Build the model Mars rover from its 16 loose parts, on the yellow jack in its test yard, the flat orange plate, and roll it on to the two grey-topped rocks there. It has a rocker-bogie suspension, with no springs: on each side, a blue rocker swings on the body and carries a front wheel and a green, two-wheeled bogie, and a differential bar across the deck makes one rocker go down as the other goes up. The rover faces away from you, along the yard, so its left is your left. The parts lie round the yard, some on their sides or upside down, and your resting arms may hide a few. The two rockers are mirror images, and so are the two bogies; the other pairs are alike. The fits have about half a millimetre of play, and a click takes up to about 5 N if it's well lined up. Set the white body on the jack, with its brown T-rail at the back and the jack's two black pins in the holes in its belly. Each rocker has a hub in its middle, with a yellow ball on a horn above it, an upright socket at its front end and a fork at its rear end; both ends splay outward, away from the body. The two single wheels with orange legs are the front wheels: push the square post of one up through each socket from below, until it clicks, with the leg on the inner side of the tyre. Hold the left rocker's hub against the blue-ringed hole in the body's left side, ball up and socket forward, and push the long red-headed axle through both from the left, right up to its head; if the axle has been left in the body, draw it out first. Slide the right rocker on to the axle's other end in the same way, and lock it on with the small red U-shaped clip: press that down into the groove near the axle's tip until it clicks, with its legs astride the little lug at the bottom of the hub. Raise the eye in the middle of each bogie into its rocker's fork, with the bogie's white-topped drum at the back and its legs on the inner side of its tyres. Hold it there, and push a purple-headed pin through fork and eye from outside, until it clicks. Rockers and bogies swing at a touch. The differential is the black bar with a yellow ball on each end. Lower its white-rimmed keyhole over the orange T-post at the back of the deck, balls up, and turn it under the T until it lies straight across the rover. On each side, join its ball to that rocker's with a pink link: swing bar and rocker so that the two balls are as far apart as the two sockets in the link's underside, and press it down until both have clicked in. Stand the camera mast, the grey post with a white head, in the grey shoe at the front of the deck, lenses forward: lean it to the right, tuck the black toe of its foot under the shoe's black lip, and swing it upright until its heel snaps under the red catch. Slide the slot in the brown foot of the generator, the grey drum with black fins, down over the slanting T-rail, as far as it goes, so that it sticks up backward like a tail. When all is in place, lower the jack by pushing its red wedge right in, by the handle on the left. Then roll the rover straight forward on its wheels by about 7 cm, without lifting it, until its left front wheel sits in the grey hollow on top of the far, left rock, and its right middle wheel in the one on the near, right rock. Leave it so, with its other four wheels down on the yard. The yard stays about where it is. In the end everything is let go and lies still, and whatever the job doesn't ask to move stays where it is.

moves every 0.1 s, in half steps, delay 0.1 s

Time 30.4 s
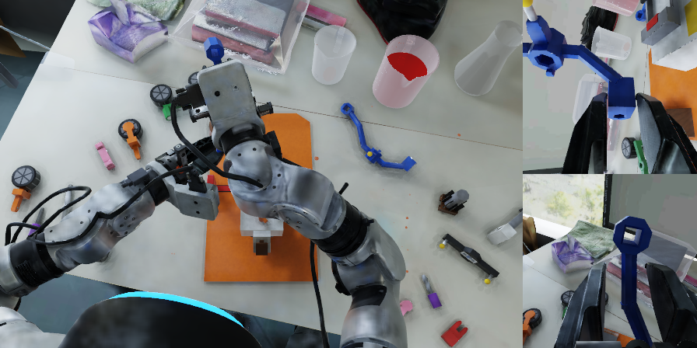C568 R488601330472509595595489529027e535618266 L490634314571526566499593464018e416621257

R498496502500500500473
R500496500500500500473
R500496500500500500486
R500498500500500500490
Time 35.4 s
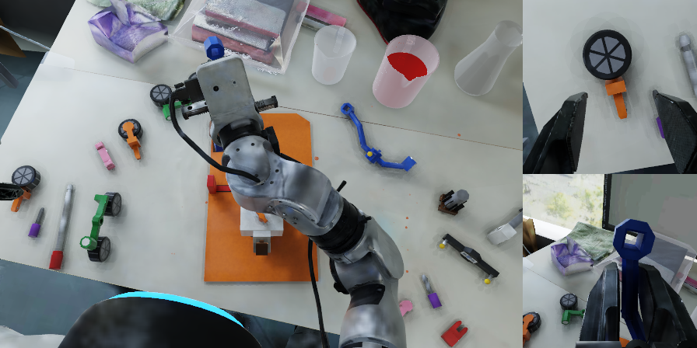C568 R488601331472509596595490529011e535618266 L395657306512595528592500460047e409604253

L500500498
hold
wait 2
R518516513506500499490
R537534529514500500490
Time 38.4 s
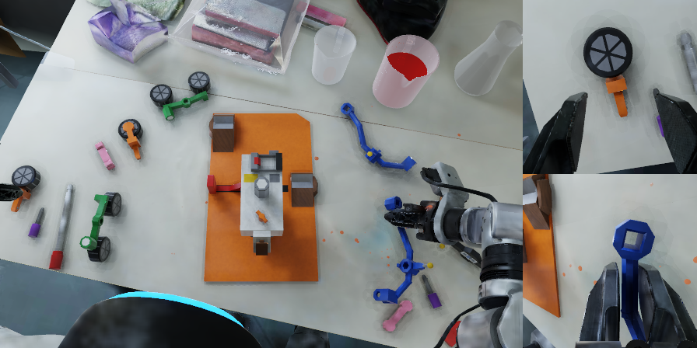C568 R558664294447579533584555502011e565608244 L395657306512595527592500460047e409604253

R506502497
R506500499
R506500499
R504500499
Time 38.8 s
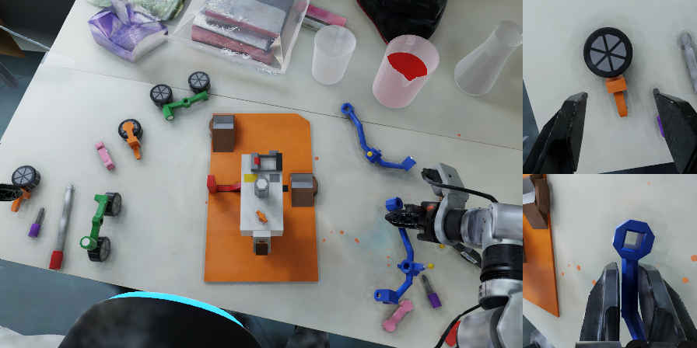C568 R558664294448579533584555501011e565608244 L395657306512595527592500460047e409604253

hold
hold
R500510498500500498490
R498520498499498496490
R496524499
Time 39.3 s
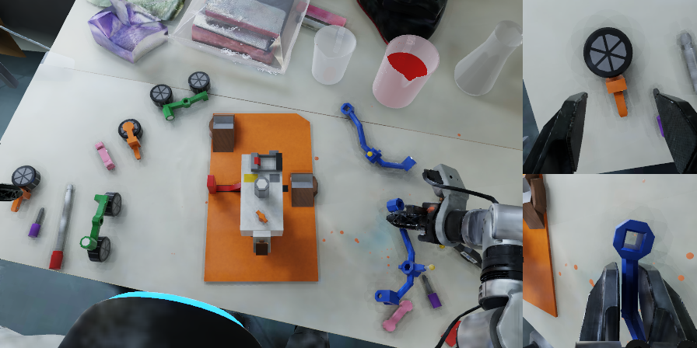C568 R559665293449580532584554501011e565608244 L395657306512595527592500460047e409604253

R494522499499498496490
R500516498
R498508498
R496502501
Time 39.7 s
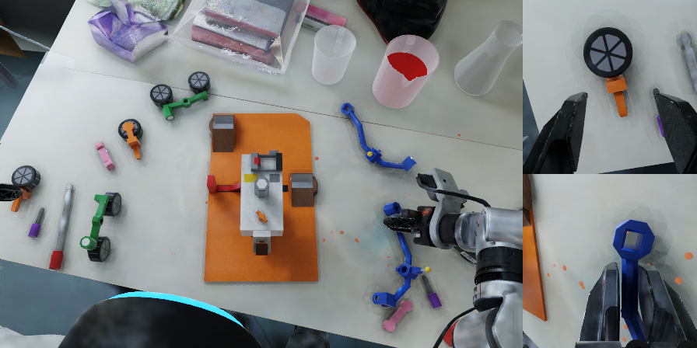C568 R559668293450581532585552501011e565610244 L395657306512595527592500460047e409604253

hold
R498500500500500500516
R498500500500500500516
R500502500500500500512
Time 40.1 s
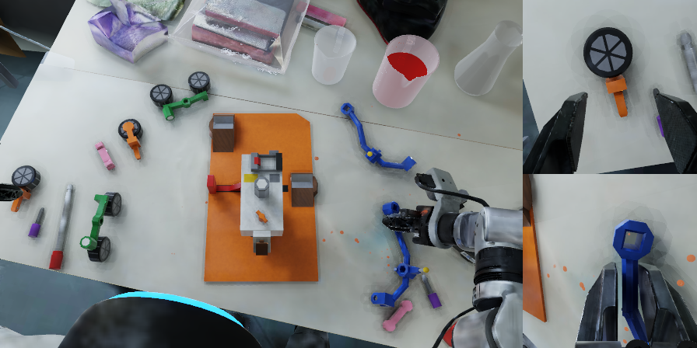C568 R558668294450580532585552502017e565610244 L395657306512595527592500460047e409604253

R503506495
R503506495
R503506495
R503506495
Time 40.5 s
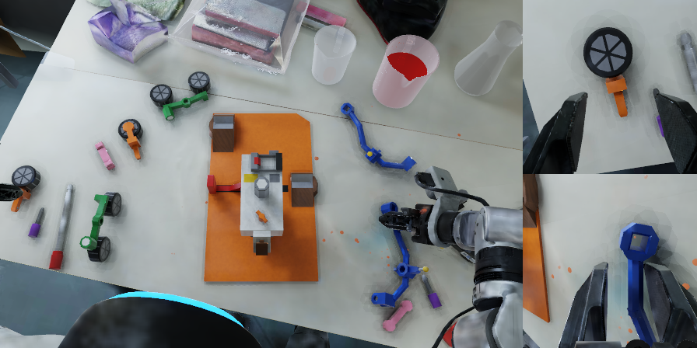C568 R558668294449580532585553503024e565610244 L395657306512595527592500460047e409604253

R503506495
R503506495
R503506495
R503506495
R503506495
R503506495
R503506495
R503506495
R509490493 L522496523506484497500
R517474489500500500500 L545492544511466494500
R524462484509504503508 L579494571514446488500
R526456484519506503507 L600498584514434484500
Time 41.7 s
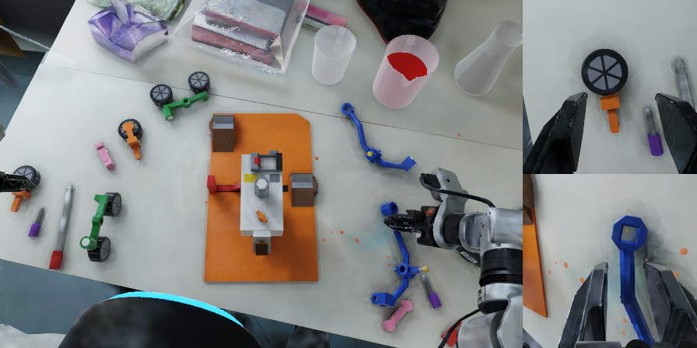C568 R560666292451581532586551501026e566608242 L399656312509594534596501472047e411606256

R520460487531512505500 L603504580507434483500
R511464492541516506500 L593506565500438486500
R499468504539514506500 L572504548495448493500
R494464517537512506500 L566504537491458493500
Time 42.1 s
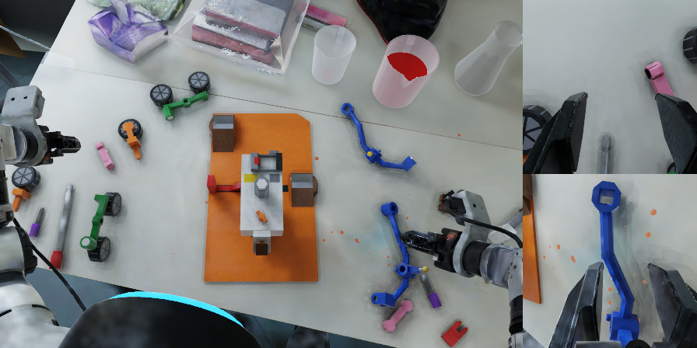C568 R566664285454577545586552499030e569606230 L416657327503591542599492509047e423614268

R493468523527506504500 L577498531489464494500
R498476516514504502500 L592494531485464496500
R498480514508500501500 L596492522482464499500
R501486508 L593494512480462503500
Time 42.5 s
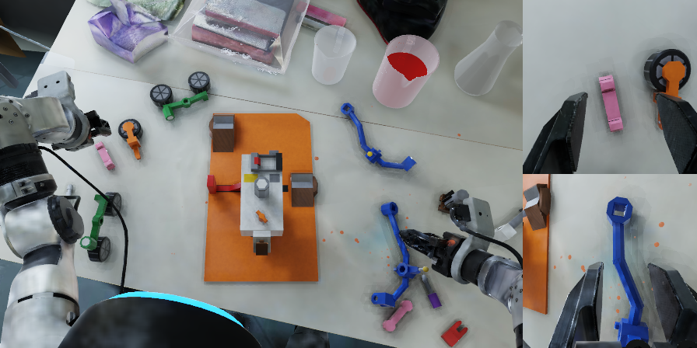C568 R565661287455570555585553502030e570605225 L429657333497594534594491533047e435615277

R501488506 L569500500481466509500
R501490506 L556500496483472511500
R501492504 L529492502494484511500
R500494502 L515488508499494508500
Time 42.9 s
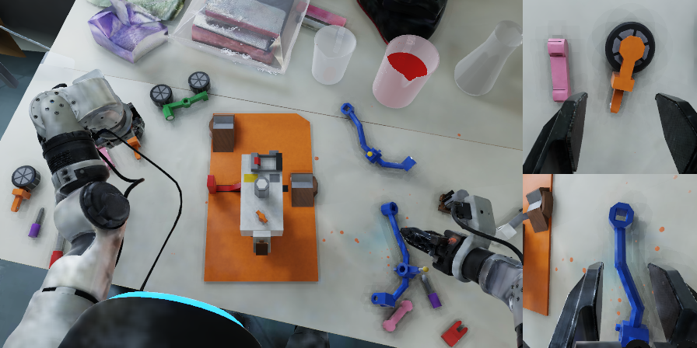C568 R565660287455569556585553503030e570605225 L440659332490597521586498552047e449615281

L506486511505502505500
L508484511505504505500
L508482513505504505500
L508484511505504505500
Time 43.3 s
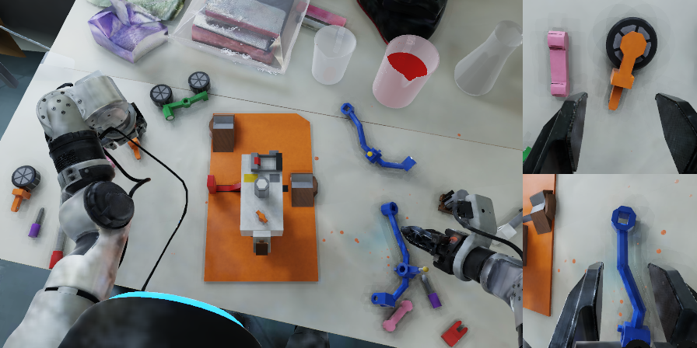C568 R565660288454569557585553503030e570605225 L440659331488597519584500554047e450615281

L507488509505504503500
L505492505
L503494504
L505498503
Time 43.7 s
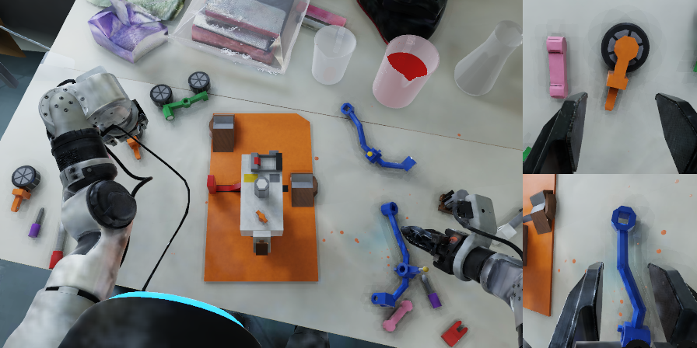C568 R565660288454569557584553503030e570605225 L441658332486597521585500553047e451614281

L502498502
hold
hold
hold
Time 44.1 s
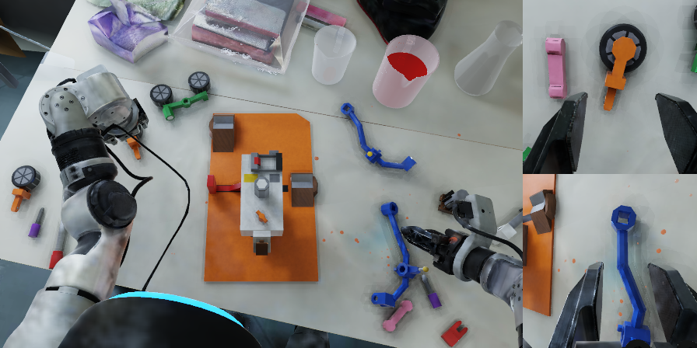C568 R565660288454569557584553503030e570605225 L441657333486597522585500553047e451614281

hold
R488516514 L498524500
R476530528 L494546503
R471540533498500498500 L488556504
R475546524493498497500 L484554504497498505500
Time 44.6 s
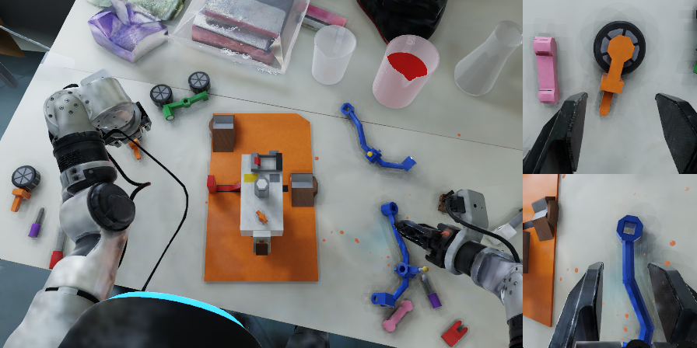C568 R562662291454567558584555504030e569608227 L442662333488597522585498552047e450615281

R488532512 L486536502
R494520503 L490522498
R500508498498500498469 L494506501500498502460
R496506501500498498469 L494500501500498502460
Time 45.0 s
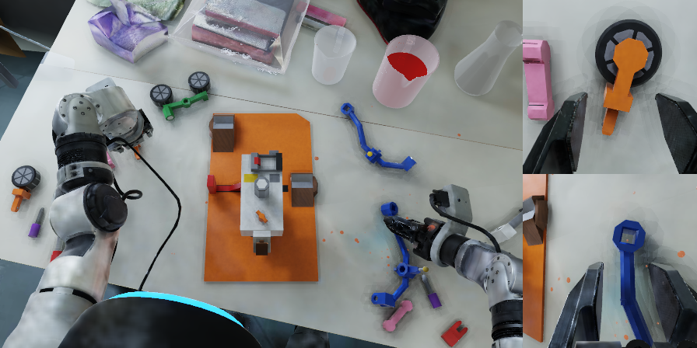C568 R560666293454569556584554502024e568611230 L441667334488597521585500553041e447614281

R496506501500498498482 L494500499500498502472
R496506501500498498490 L494500499500498502489
R496504501500498500490 L494500501500500502489
R496504501500498500490 L496502499498500502489
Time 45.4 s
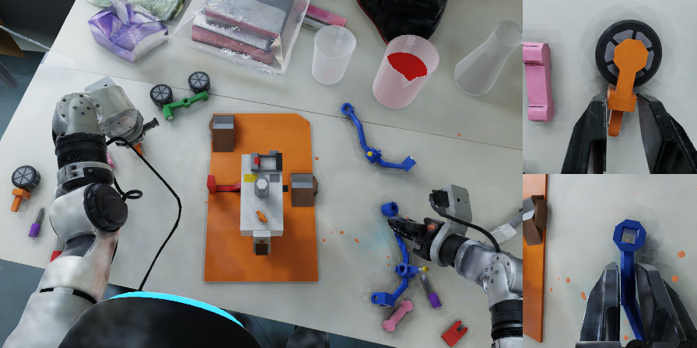C568 R560666294454569556584554503010e568611230 L440667334487597521585499553018e447615281

R496504499 L497504496
R498504498
hold
hold
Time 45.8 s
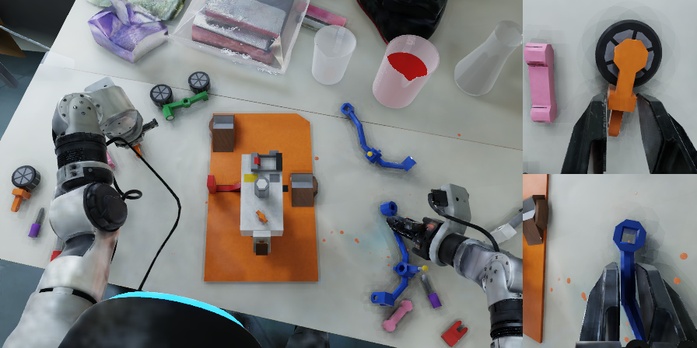C568 R560666294454569556584554503010e568611230 L440667334486597521585501553018e447614281

R500504498
hold
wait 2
R496480501501496496490
R495458505505494491490
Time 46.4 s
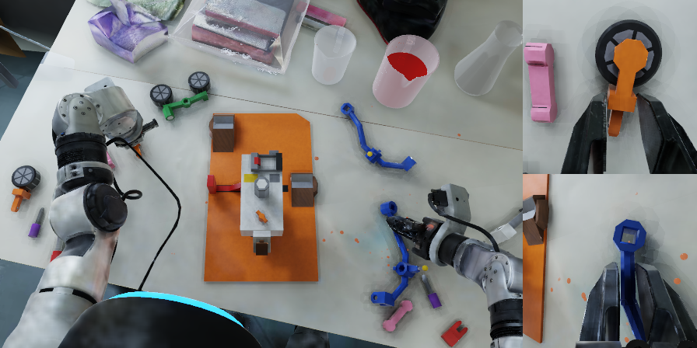C568 R560666294454569556585553504010e568611230 L440667334486597521585501553018e447614281

R482436517518476469490
R473422532529460449490
R460426540542446429490
R458432545551442420490
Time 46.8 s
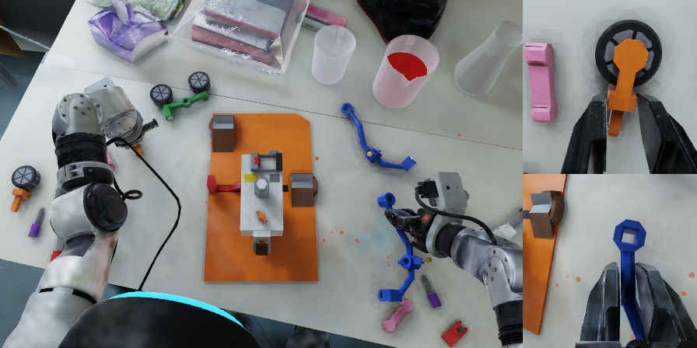C568 R556657296460573556592533522010e570606229 L440667334486597521585501553018e447614281

R456436545558442416490
R456436545564442415490
R457440539566446417490
R457438537570446417490
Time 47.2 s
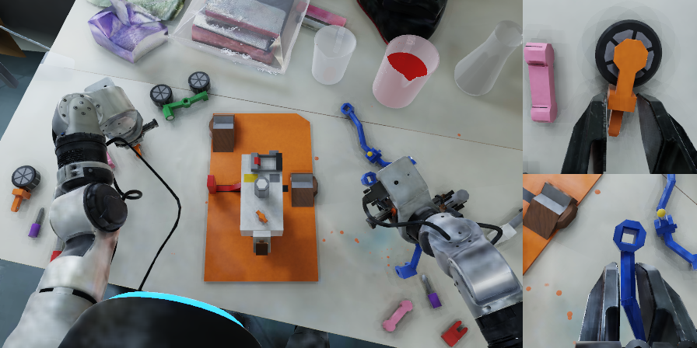C568 R548647303474569568581477554010e570603228 L440667334486597521585501553018e447614281

R454440533572448416490
R454440531574450416490
R452438528577452418490
R447438524577452420490
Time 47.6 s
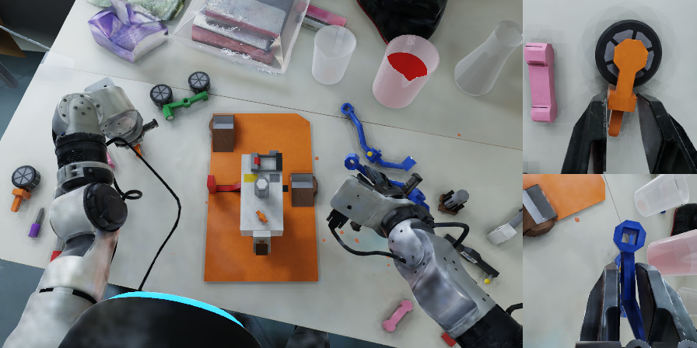C568 R540638308480548585539424552010e570603228 L440667334486597521585501553018e447614281

R446438520577454418490
R446440518579454417490
R446442514579456417490
R449446512581460417490
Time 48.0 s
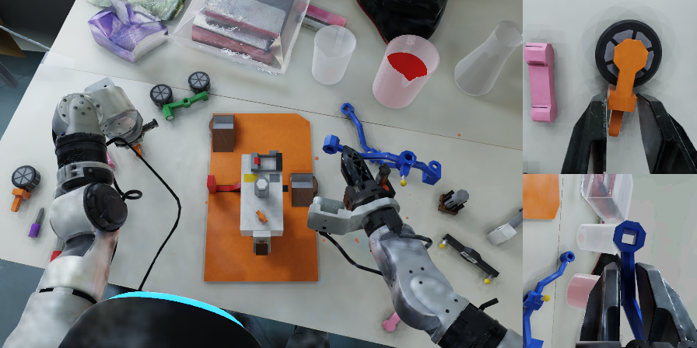C568 R530628312470518594487402514010e569606231 L440667334486597521585501553018e447614281

R447446510580462415490
R447446508580464415490
R449448508581466417490
R448452506579468419490
